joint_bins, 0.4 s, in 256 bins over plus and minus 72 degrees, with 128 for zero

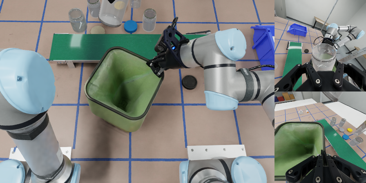R joints 93 -112 131 -131 -57 -54, 375 -76 274, 28 55 -79, 89 -46 0, 6. L joints -93 -114 -50 -146 46 107, 489 32 461, -52 -65 -55, -84 27 47, 75. Camera 0 -5 926, 38 -3 -93, -2 -100 3

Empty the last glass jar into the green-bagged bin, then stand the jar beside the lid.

128 128 128 128 128 128 0 127 127 128 129 128 130 100
